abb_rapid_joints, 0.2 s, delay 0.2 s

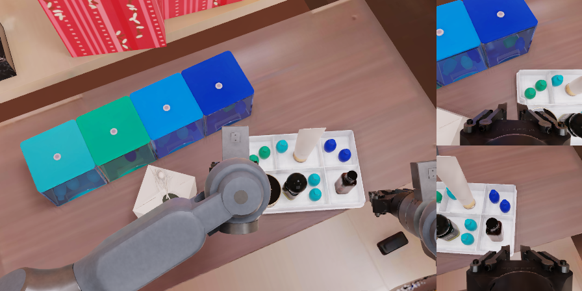R joints -97 42 26 136 86 -38 61, 274 -283 89, 42 -6 -91, -17 -99 -2, 17. L joints 18 -64 43 -112 -113 29 -84, 407 -25 105, 40 -14 -91, -28 -96 2, 17. Camera 114 98 1044, 34 -11 -93, -29 -96 0
T_ROB_R: MoveAbsJ [-97.0,42.1,26.4,136.5,86.0,-37.5,61.4], vmax, fine, tool0;
T_ROB_R: g_MoveTo 17.0;
T_ROB_L: MoveAbsJ [17.9,-63.8,43.3,-112.5,-112.6,29.2,-83.7], vmax, fine, tool0;
T_ROB_L: g_MoveTo 16.7;

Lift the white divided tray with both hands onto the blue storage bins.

T_ROB_R: MoveAbsJ [-91.7,38.6,20.2,135.1,91.3,-33.0,66.6], vmax, fine, tool0;
T_ROB_R: g_MoveTo 16.2;
T_ROB_L: MoveAbsJ [11.0,-69.3,47.4,-101.8,-118.4,27.3,-81.8], vmax, fine, tool0;
T_ROB_L: g_MoveTo 16.4;
